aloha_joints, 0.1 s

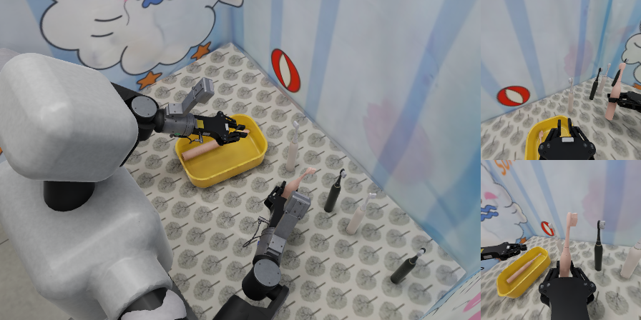R joints -22 18 -9 -120 25 22 13, 415 -63 145, 78 57 -25, 50 -81 -30, 24. L joints -9 68 48 -129 -58 11 26, 422 136 159, 80 -41 -43, -47 -88 -4, 17. Camera 12 -403 1118, 32 42 -85, 80 -60 0
[-0.162, 1.188, 0.841, -2.248, -1.008, 0.190, 0.454, 0.25, -0.381, 0.306, -0.161, -2.094, 0.438, 0.391, 0.229, 0.34]

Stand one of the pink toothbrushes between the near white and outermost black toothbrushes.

[-0.171, 1.157, 0.809, -2.254, -1.061, 0.301, 0.510, 0.24, -0.420, 0.317, -0.112, -2.097, 0.421, 0.347, 0.205, 0.00]
